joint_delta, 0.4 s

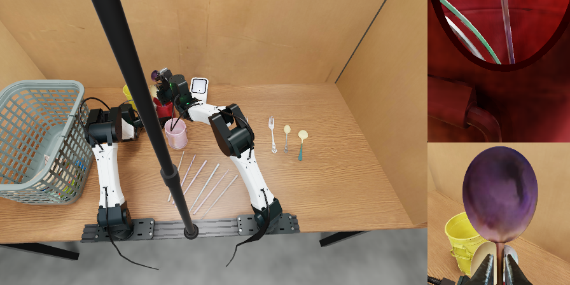R joints 35 136 103 22 -7 -1, 554 153 192, 74 65 -19, 66 -75 -1, 8. L joints 5 145 76 52 59 16, 541 156 31, 57 -81 -15, -82 -58 2, 89. Camera -181 -49 852, 55 -3 -84, -4 -100 1

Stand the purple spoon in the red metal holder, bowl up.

R502521467534506498492 L500500500500500500495
